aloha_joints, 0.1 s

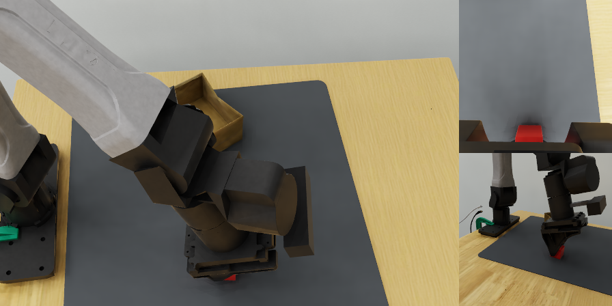R joints -27 87 44 -29 -6 -16, 235 -114 19, 32 -5 -95, -17 -99 -1, 31. Camera 211 -398 683, 8 56 -83, 99 -14 0
[-0.471, 1.511, 0.766, -0.510, -0.101, -0.282, 0.41]

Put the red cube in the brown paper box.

[-0.471, 1.511, 0.766, -0.510, -0.103, -0.281, 0.30]
